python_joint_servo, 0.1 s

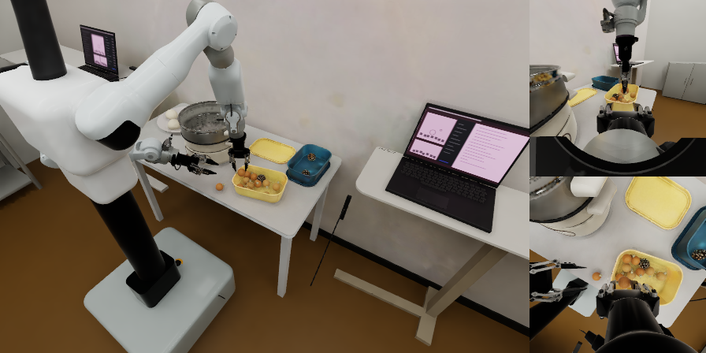R joints 60 72 -141 100 134 -27 -2, 435 -234 117, 0 0 -100, 56 -83 0, 43. L joints 63 -67 12 -102 -7 13 15, 380 -132 117, 50 -81 -31, -85 -53 0, 62. Camera -252 -836 913, 61 42 -68, 57 -82 0
right.servo_j([1.054, 1.263, -2.462, 1.740, 2.341, -0.467, -0.042])
right.gripper.move(0.043)
left.servo_j([1.092, -1.168, 0.203, -1.774, -0.127, 0.225, 0.266])
left.gripper.move(0.062)

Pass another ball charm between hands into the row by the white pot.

right.servo_j([1.060, 1.313, -2.409, 1.786, 2.441, -0.461, 0.034])
right.gripper.move(0.024)
left.servo_j([1.091, -1.171, 0.203, -1.768, -0.126, 0.222, 0.265])
left.gripper.move(0.063)
